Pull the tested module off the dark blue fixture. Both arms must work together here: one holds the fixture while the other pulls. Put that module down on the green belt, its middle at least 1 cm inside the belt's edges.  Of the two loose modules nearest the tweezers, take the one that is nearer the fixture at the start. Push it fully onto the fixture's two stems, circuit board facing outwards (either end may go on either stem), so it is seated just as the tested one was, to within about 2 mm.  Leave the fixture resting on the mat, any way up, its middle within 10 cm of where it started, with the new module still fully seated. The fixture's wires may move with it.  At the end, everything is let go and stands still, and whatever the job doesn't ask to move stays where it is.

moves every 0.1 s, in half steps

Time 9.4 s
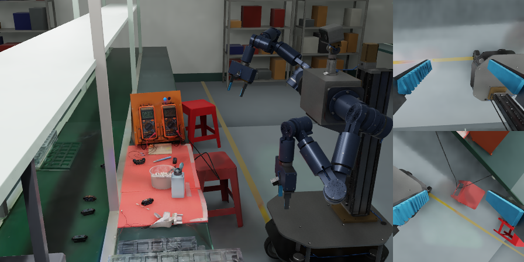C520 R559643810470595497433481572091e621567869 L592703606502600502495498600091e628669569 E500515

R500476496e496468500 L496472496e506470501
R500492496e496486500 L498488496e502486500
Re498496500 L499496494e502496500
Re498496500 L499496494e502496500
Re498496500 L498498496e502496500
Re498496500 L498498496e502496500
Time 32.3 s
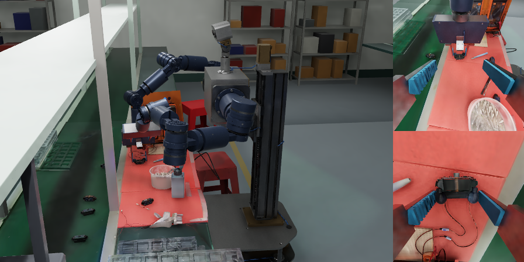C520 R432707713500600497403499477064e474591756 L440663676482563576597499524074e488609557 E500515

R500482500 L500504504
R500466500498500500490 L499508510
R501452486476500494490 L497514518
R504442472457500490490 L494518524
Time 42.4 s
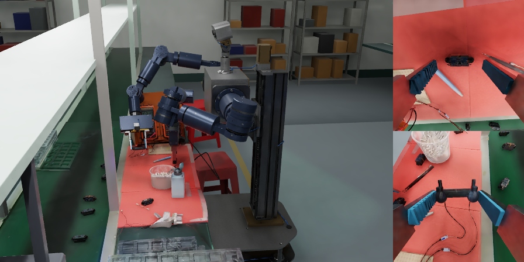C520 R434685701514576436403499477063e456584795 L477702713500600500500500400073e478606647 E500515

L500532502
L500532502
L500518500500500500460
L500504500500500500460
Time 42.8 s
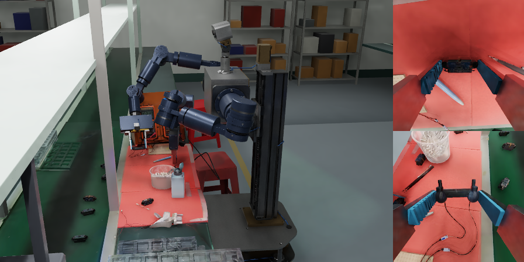C520 R434685701514576436403499477063e456584795 L476707713500600500500500400056e478609648 E500515

L500500500500500500460
L500500500500500500460
L500498500500500500460
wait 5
L500484498
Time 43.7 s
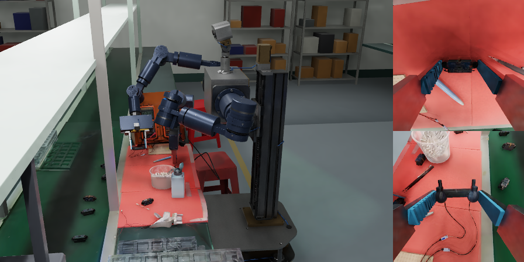C520 R434685701514576436403499477063e456584795 L477706714500600500500500400056e478608647 E500515

L500468496
L491440483504488502490
L486418473510476503490
L471428459522458502490
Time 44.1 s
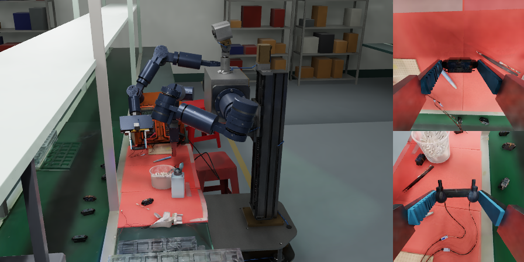C520 R434685701514576436403499477063e456584795 L475694710499600506514506401056e475601638 E500515

L460446449530444502490
L457452442532442499490
L459454442533442495490
L456458446533442493490
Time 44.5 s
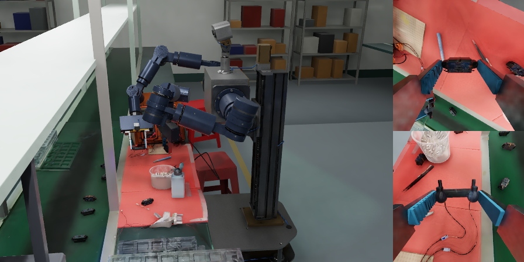C520 R434685701514576436403499477063e456584795 L467684698494596528555526421056e471594610 E500515

L456458446533442491490
L455464456535444485490e510528374
L450470468538444483490e513542387
L448478478536446479490
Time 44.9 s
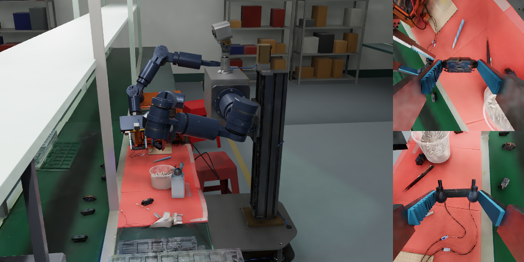C520 R434685701514576436403499477063e456584795 L457677690488587548585534460056e473599585 E500515

L447482484536448477490
L445486487538450473490
L445486489538452471490
L444488495539454467490
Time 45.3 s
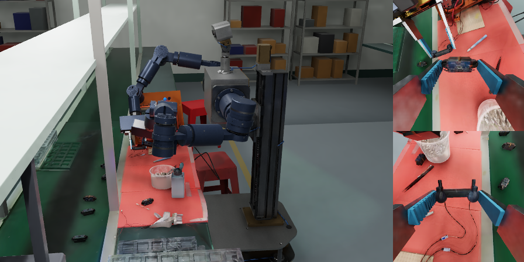C520 R434685701514576436403499477063e456584795 L446674688484574566598519502056e477610572 E500515

L442492499541456465490
L452512518530468474490
L465532537517482483490
L483530537507494493490
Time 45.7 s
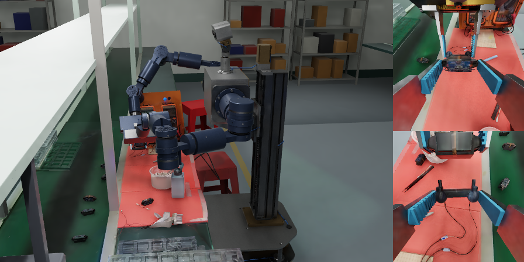C520 R434685701515576436403499477063e456584795 L436677692481563575597501525056e478619570 E500515

L492522525
L497512512
L500502504
hold
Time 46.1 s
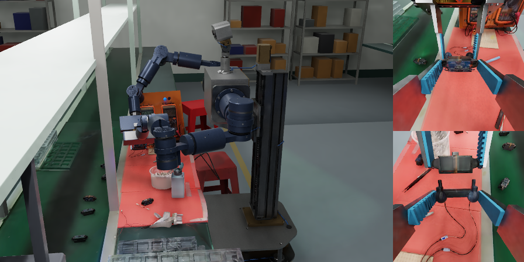C520 R434685701515576436403499477063e456584795 L436679695481563575597500525056e477621572 E500515

hold
L500502504
L497506508
L497508512
L497508510
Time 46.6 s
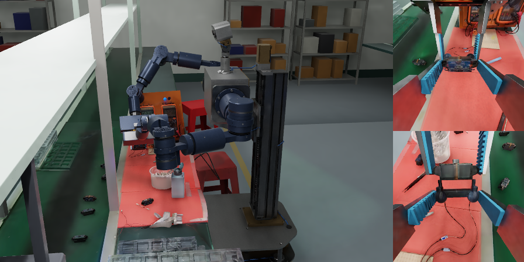C520 R434685701515576436403499477063e456584795 L435680696481563575597500525056e476621574 E500515

L499506510
L499506510
L499506510
L498506506
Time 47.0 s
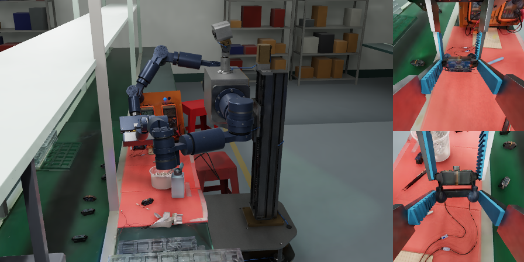C520 R434686702515576437403499477063e456584795 L435682698481563575597501524056e475622576 E500515

L499504506
L499502506
L499504506
L499504506
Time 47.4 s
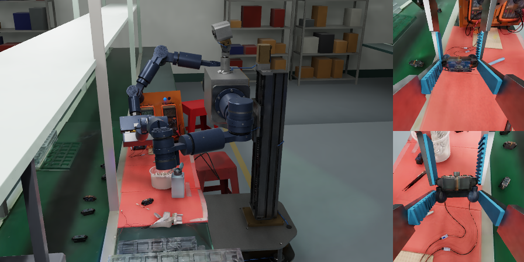C520 R434686702515576437403500477063e456584795 L434683699481563575597501524056e475622577 E500515

hold
hold
hold
hold
L500498500502498500518
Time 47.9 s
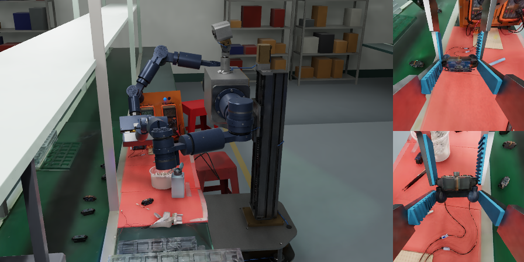C520 R433686702514576437403499477063e456584795 L434683699480563575597501525058e475623577 E500515

L500498500502498500518
L498500500500500500512
hold
hold
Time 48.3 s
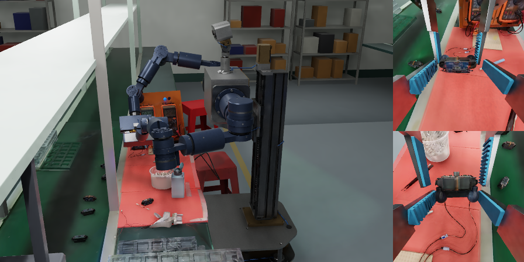C520 R433686702514576436403499477063e456584795 L434683700480563575597500525073e475623577 E500515

hold
L503490488
L506480476
L509462459496500500500
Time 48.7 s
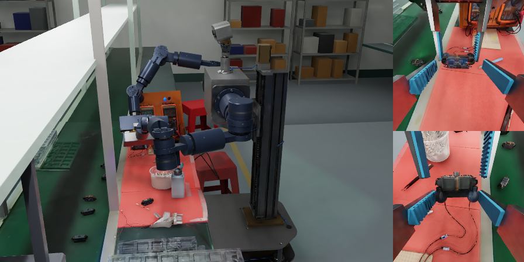C520 R433686702514576436403499477063e456584795 L435680696481563575597500525073e476621574 E500515

L512450447492500499500
R500506506510500503490 L513442443484500497500
R497514512518500505490 L513440445478500494500
R494524520533500509490 L512438447478500496500
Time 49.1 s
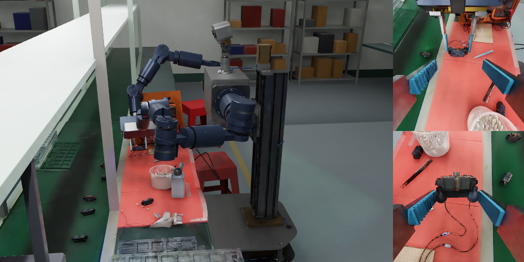C520 R433688704512582444402500478063e459582789 L439669685483573567597500524073e479609569 E500515

R494534528545500512490 L512438447478498496500
R496536528549496514490 L509452459484498497500
R496538530551498512490 L506466472488500497500
R496542528549498512490 L503484486494502500500
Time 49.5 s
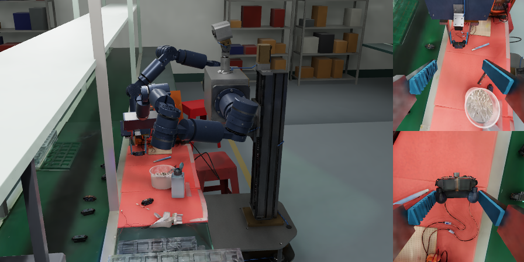C520 R432696710505597477402500479063e470581768 L440660677484580558597501525073e481600569 E500515

R496546528549496512490 L500494498
R499544518531498509490
R504540504512498503490
R500528502
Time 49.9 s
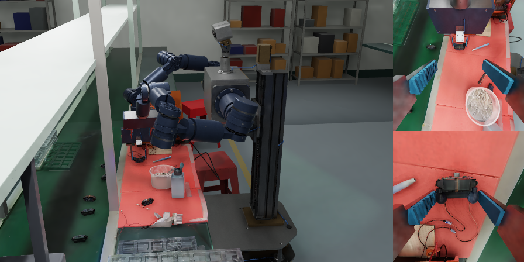C520 R432705713500600496403499477063e474590757 L440659677484580558597501525073e481599569 E500515

R500518502
R500508500e489504509
Re491500509
hold
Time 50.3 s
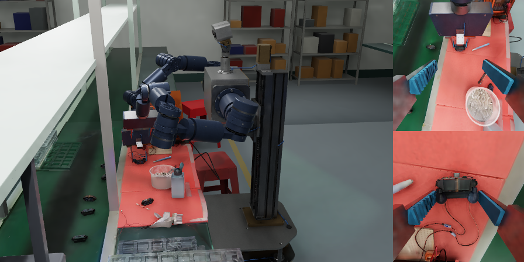C520 R432707712501600496403500477063e473591757 L440659677484580558597501525073e481599569 E500515

hold
hold
R500500500500500500515
R500500500500500500515
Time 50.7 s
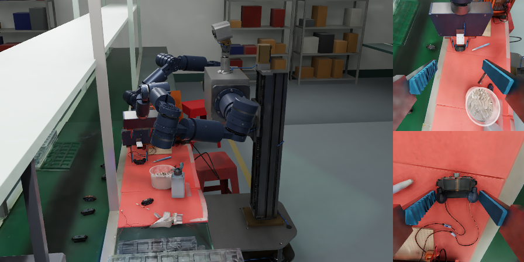C520 R432707712501600496403500477073e473591757 L440659677484580558597501525073e481599569 E500515

R500500500500500500510
hold
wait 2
R500482500
R500466502
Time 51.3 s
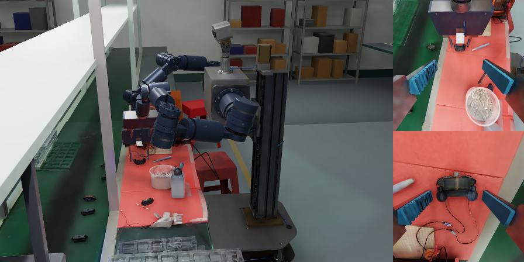C520 R432705713500600497403499477079e473590757 L440659677484580558597501525073e481599569 E500515

R498440500
R500420500
R500432500
R498452500
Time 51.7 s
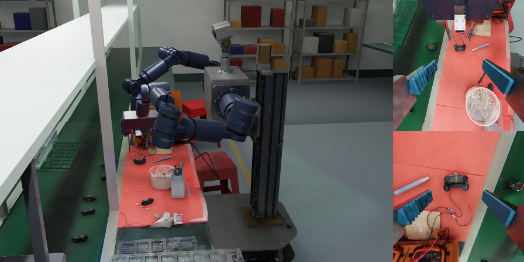C520 R432691713500600497403499477079e476582759 L440659677484580558597501525073e481599569 E500515

R500476500e497488512
R500492500e493494509
hold
hold
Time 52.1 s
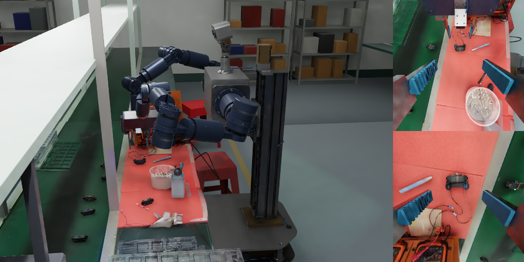C520 R432689713500600497403500477079e476581760 L440659677484580558597501525073e481599569 E500515

hold
hold
hold
hold
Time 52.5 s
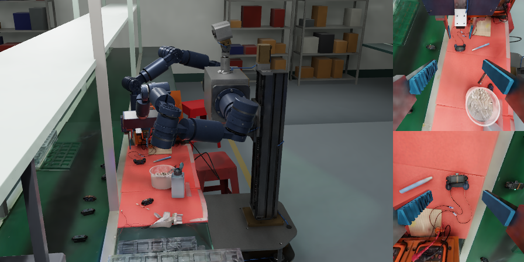C520 R432689713500600497403500477079e476581760 L440659677484580558597501525073e481599569 E500515

hold
hold
hold
hold
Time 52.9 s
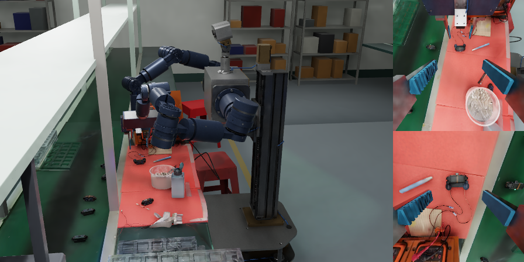C520 R432689713500600497403500477079e476581760 L440659677484580558597501525073e481599569 E500515

hold
hold
hold
hold
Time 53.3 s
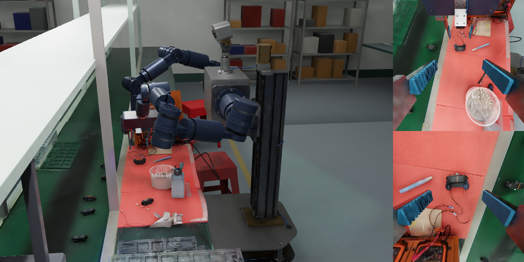C520 R432689713500600497403500477079e476581760 L440659677484580558597501525073e481599569 E500515

done
